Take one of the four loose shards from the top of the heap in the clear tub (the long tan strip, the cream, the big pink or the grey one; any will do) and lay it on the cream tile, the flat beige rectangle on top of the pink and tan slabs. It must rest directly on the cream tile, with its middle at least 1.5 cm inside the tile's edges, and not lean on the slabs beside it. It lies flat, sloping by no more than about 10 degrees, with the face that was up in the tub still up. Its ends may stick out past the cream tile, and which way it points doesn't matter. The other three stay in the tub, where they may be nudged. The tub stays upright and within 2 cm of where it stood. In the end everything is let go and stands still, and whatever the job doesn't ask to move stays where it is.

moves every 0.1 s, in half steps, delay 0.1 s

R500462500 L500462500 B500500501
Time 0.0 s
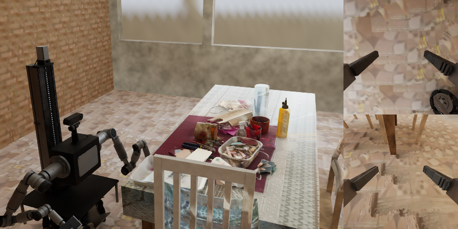C520 R381844636572562470464497407092e261823668 L473843818528596492462503408092e424826844 E500504

R501422497 L497424497
R502404495 L500406494
R505408491501498497500 L499406496
R502444495499502498500 L499446496
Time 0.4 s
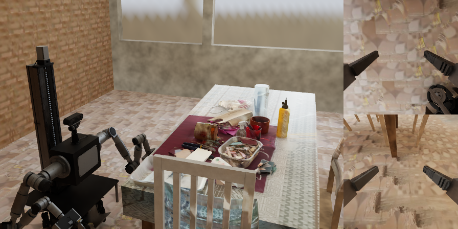C520 R381830637572563472465498406092e272828659 L473828818528596492462504408092e432819839 E500504

R502440495499500498500e487428451 L499444496
R499456503500502500500e478430468 L495460498e497454520
R501442493497500499500 L499442496e510442515
R498456501500502500500 L496460500
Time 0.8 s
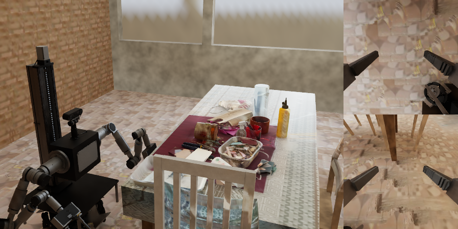C520 R381820636573562470465497406092e273819651 L473819818528596491462503407092e434809839 E500504

R502440495502500499500 L497442499
R498456501500502500500 L496460500
R501440493499500498500e500444483 L499442496
R498458501500502500500e495448498 L496460500
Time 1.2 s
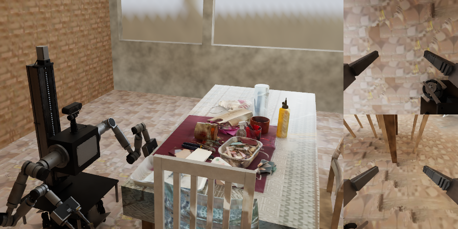C520 R381809637573562472466497406092e273807651 L473808818528596492462503408092e434798841 E500504

R504440494499500498500 L499442496e510442515
R501458502500502500500 L495460498e500452528
R502440495501502497500 L497442499
R498456501500502500500 L496460500
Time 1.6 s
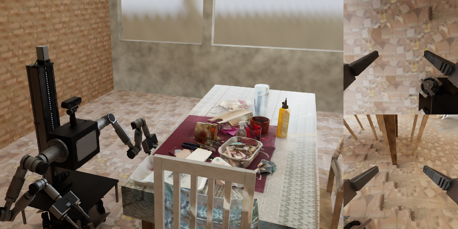C520 R381800637573562472466497406092e272797650 L473798818528596492462503408092e435788843 E500504

R501440493499500498500 L499444496
R498456501500502500500 L496460500
R502442495502500499500 L497442497e509438518
R501456502500502500500 L496460500e502448532
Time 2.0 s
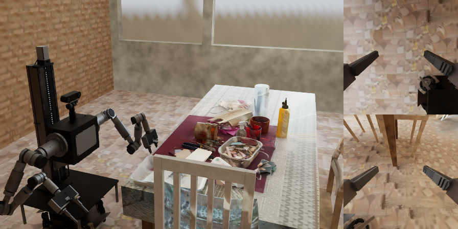C520 R381790637573563472466498406092e272788650 L473789818528596491462503407092e435778844 E500504

R504440494499502498500 L499442498
R498456501500502500500 L496460500
R502440495501500497500 L497442497
R498456501500502500500 L496460500e500450526
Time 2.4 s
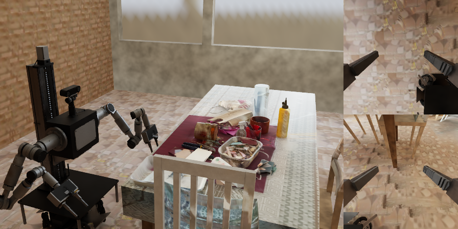C520 R381782636573562471465497406092e272779650 L473780818528595491462503408092e436769847 E500504

R501440493499502498500 L499442496e511436523
R500456500500502500500 L494460502
R502442495500500500500e509450484 L497444499
R501456502500502500500 L496460500
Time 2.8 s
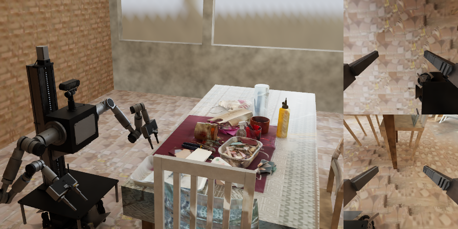C520 R381771637573563472466498406092e272769651 L473769818528596492462503408092e437756851 E500504

R502440495499502498500 L499442496e510434520
R499456503500502500500 L496460500e503442535
R502440495499500498500 L497444499
R498456501500502500500 L496460500
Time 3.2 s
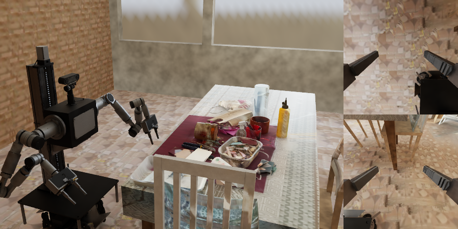C520 R381762636573562471465497406092e272760650 L473761818528595491462503408092e438747854 E500504

R501442493502500499500 L499442496
R500456500500502500500 L496460500e502444527
R502440495499500498500 L497444497e512432525
R498456501500502500500 L494460502
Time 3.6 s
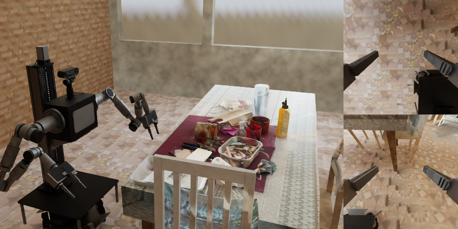C520 R381753636573562471465497406092e272750650 L474751817529595491462503407092e439736857 E500504

R502440495501502497500 L497442499
R500456500500502500500 L496460500
R502440495499500498500 L499442496e509432518
R500456500500502500500 L496460500e501440530
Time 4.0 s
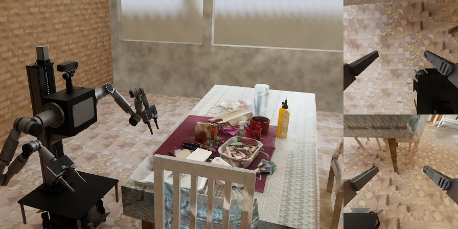C520 R381742637573563472466498406092e273740650 L473740818528596491462503407092e439724859 E500504

R502442495500502500500 L498442501
R499456503500502500500 L496460500
R502440495499500498500e500446494 L499444498
R498456501500502500500 L496460500e499446520
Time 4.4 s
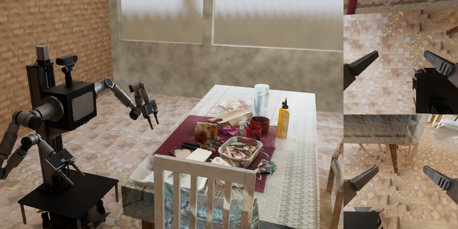C520 R381732637573563472466498406092e273730650 L473731818528596492462503407092e440712862 E500504

R503440492499502498500 L497442499e509432516
R498456501500502500500 L494460500
R502440495501500497500 L497444497
R498456501500502500500 L496460500
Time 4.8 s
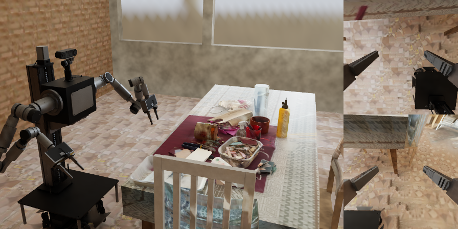C520 R381724636573562471465497406092e272721650 L473722818528595491462503407092e441702865 E500504

R502442495499502498500 L499442498
R500456500500502500500 L496460500e500446515
R502440495500500500500 L497444497e507436512
R500456500500502500500 L494460500
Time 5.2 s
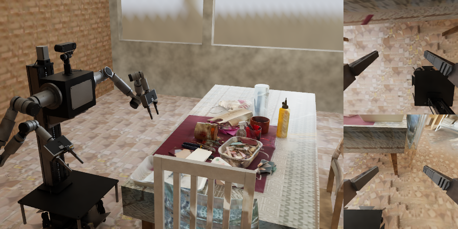C520 R381713637573563472466498406092e272710650 L473711818528596491462503408092e441690866 E500504

R502440495501502497500 L497442499
R498456501500502500500 L496460500
R502440495499500498500 L499444498
R499456503500502500500 L496460500
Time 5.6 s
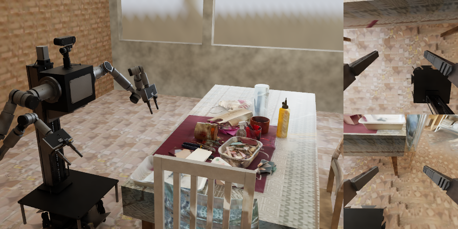C520 R381703637573563472466498406092e273701650 L473701818528596491462503408092e441680867 E500504

R502442495499502498500 L497442499
R500456500500502500500 L494460500
R501440493499500498500 L497444497e507440506
R500456500500502500500 L496460500e498448512
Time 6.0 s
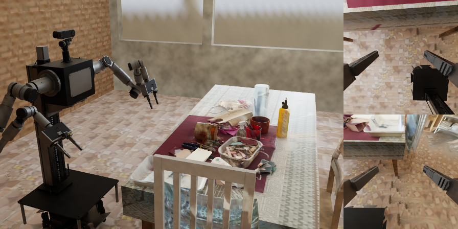C520 R381693637573563472465498406092e276692649 L473692818528596491462503407092e442670867 E500504

R524450495496496510500 L499452498
R545438495493486520500 L496442500
R568424486489482520500e796476379 L497436497
R575426487489480520500 L497442497
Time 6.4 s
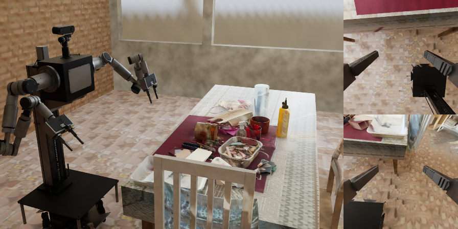C520 R384685636568568473470493405092e298691640 L473683818528596492462503408092e444662866 E500504

R575432487490480519500 L499444498e530442505
R575438489492482518500 L499446498e528434517
R576442491491482521500 L498446501
R574442492491482521500 L497448499
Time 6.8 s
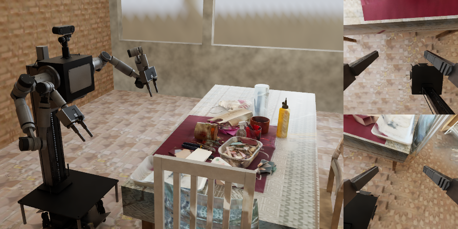C520 R401672634559578478489481403092e343673625 L473669818528596491462503407092e451649866 E500504

R574442492493482520500e579412482 L497448499e519440510
R574444492491480521500e568414488 L497450499e516434519
R543466496494488511500 L498470501
R515486500 L497492499
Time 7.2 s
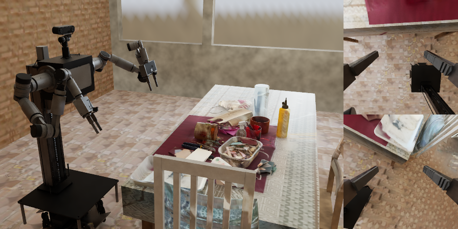C520 R416662632549585480506474404092e359657622 L473659818528596491462502407092e454639867 E500504

R503498501
hold
R503496501
R503496501
hold
E385680
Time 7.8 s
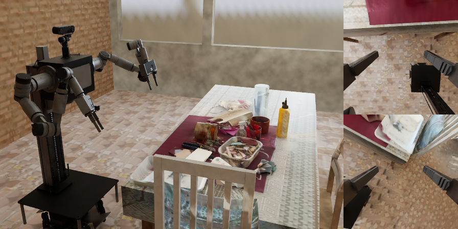C520 R417661632549585480507474404092e360656622 L473659818528596491462502407092e454638867 E500504

E385680
E427638
E481567
E499517
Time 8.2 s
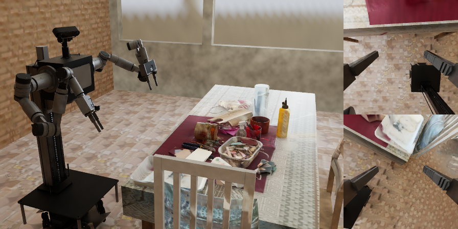C520 R417661632549585480507474404092e360656622 L473659818528596491462502407092e454638867 E477537

hold
hold
B505499503
B510499507
B515499509
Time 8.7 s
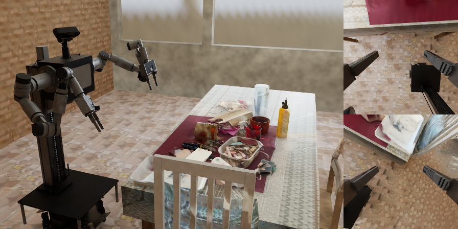C520 R417661632549585480507474404092e361656622 L473659818528596491462502407092e454638867 E477540

B518499510
B518499511
B518498512
B518498512
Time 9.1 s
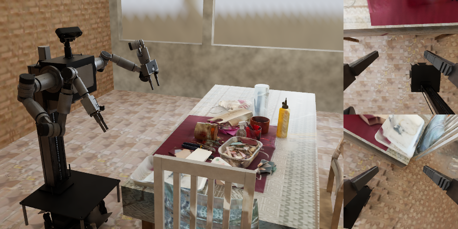C520 R424661632549585481508474404092e367656621 L476659819528596492464502407092e457638868 E477540

B518498512
B518498512
B518499512
B518499511
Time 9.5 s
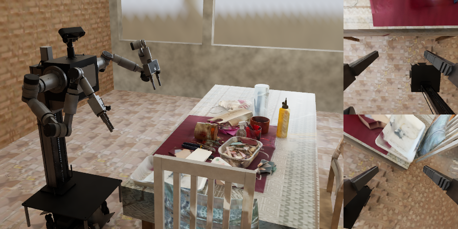C520 R431661632550585482511474404092e375656620 L479659821528596492466502406092e458638869 E477540

B518499512
B519499512
B519498512
B519498512
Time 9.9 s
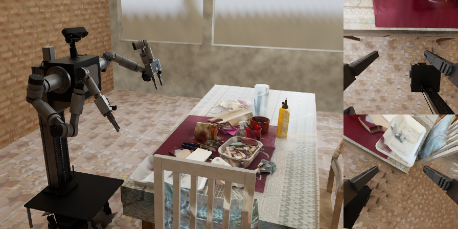C520 R438661633550585483513474404092e382656620 L482659822528596493468502405092e460638870 E477540

B518499511
B518499511
B518499511
B518499512
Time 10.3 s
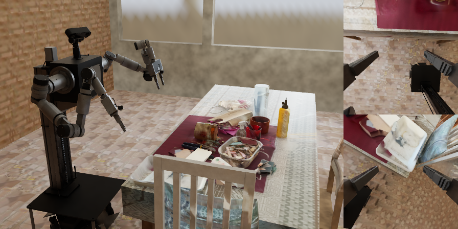C520 R445661633550585485515474405092e390656619 L485659824529596494471502404092e462638871 E477540

B518499512
B518499512
B518499512
B519499512
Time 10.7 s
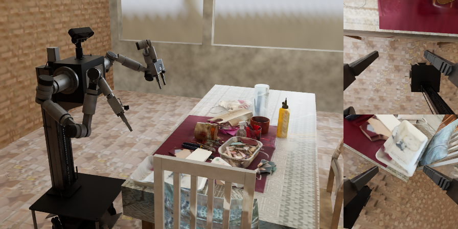C520 R454661634551585486517474405092e399656618 L488659825529596494473502404092e464638872 E477540

B519500512
B519500512
B518500512
B518500512
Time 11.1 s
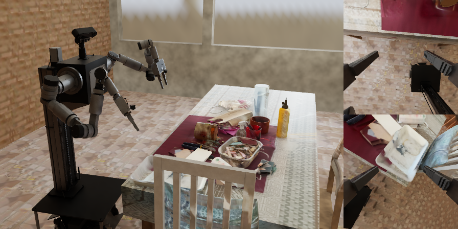C520 R461661635551585487520474406092e407656618 L491659827529596495475502403092e466638873 E477540

B518499511
B518499511
B519499512
B519500512
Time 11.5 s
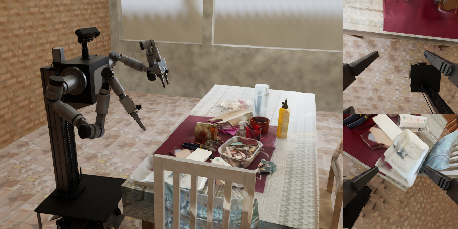C520 R468661636551585488522474406092e413656618 L494659829529596496477502403092e468638874 E477540

B519500512
B518500512
B518500511
B518500511
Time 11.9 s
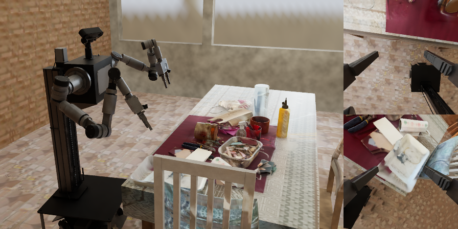C520 R475661638552585489524474407092e422656618 L497659831529596496480502402092e470638875 E477540

B518500511
B519500512
B519499512
B519499512
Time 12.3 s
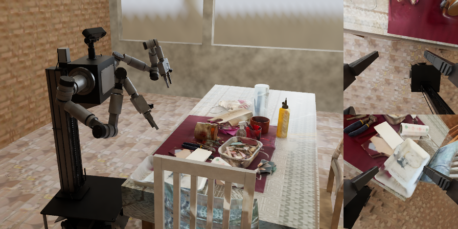C520 R483661639552585491526474407092e430656618 L500659833529596497482502402092e472638877 E477540

B518499512
B518500512
B518500512
B518500512
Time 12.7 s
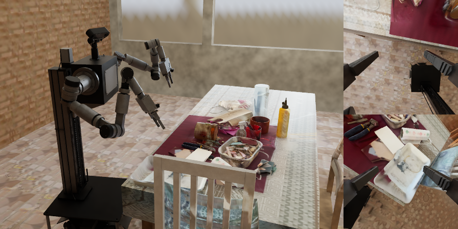C520 R491661641552585492529474408092e438656619 L503659835529596498485502401092e474638878 E477540

B519500511
B519499511
B519499511
B519499512
